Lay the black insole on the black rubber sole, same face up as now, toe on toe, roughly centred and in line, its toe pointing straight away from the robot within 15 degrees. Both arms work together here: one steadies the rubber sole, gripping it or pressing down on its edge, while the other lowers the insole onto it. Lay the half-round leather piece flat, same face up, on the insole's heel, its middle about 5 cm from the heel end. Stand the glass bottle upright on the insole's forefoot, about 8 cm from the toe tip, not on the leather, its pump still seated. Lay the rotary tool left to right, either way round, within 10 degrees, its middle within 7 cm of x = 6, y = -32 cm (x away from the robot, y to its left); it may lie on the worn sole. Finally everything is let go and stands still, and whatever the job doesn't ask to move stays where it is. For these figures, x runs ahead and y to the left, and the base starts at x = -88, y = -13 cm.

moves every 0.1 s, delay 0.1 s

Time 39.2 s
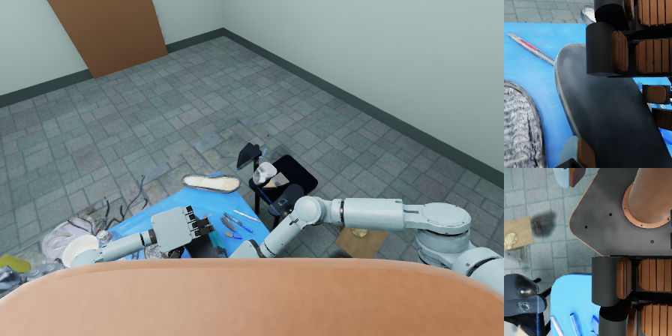C552 R506673282552581525583445506109e586598292 L446680319474594523568501573071e417628235 E500552

B499519500
B499519500
B498519501
B498519501
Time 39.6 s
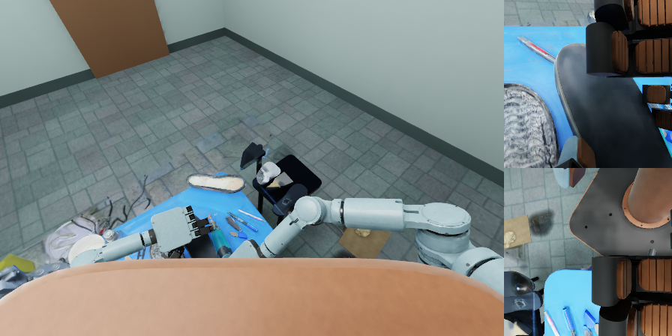C552 R506673282552581525583445506109e586598292 L446680319474594523568501573071e417628235 E500552

B498519500
B499519500
B499519500
B499519500
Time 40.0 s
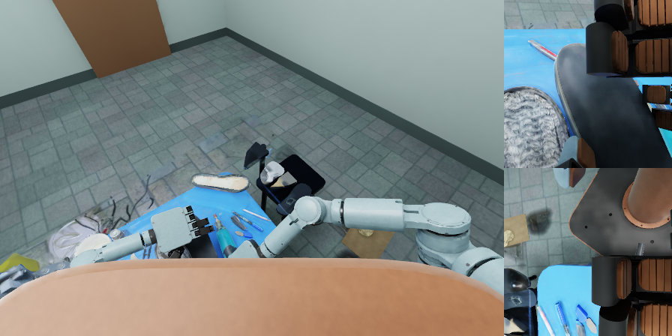C552 R506673282552581525583445506109e586598292 L446680319474594523568501573071e417628235 E500552

B499519500
B499519500
B499519500
B498519500
